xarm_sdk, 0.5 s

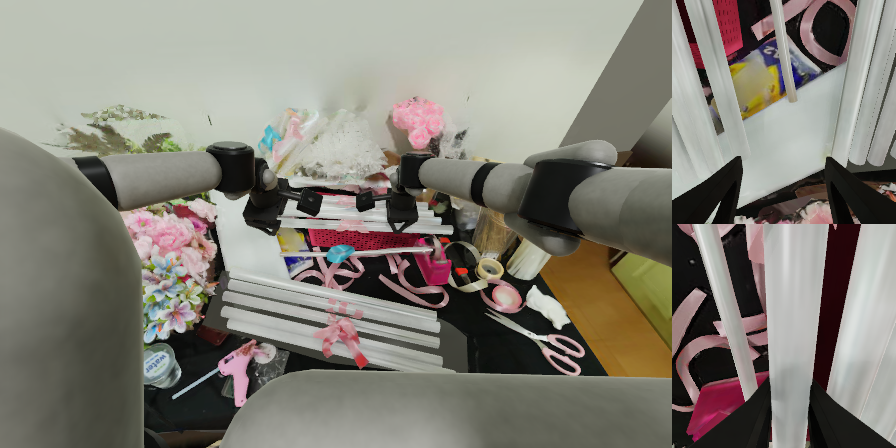R 609 -79 106, 5 0 -100, 100 -2 5, 21. L 528 210 203, 22 0 -98, -97 15 -21, 54. Base. Camera 63 59 671, 70 3 -71, 3 -100 -1
right.set_servo_cartesian([608.7, -79.4, 105.9, 177.1, 0.2, 89.0])
right.set_gripper_position(200)
left.set_servo_cartesian([527.5, 210.2, 203.5, -167.6, 1.9, -98.3])
left.set_gripper_position(510)
base.move(0.0, 0.0, 0.0)

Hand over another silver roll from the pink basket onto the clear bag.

right.set_servo_cartesian([575.6, -56.3, 137.0, 174.8, -0.5, 88.3])
right.set_gripper_position(0)
left.set_servo_cartesian([527.5, 210.2, 203.5, -167.7, 1.9, -98.4])
left.set_gripper_position(524)
base.move(-0.1, 0.0, 0.0)
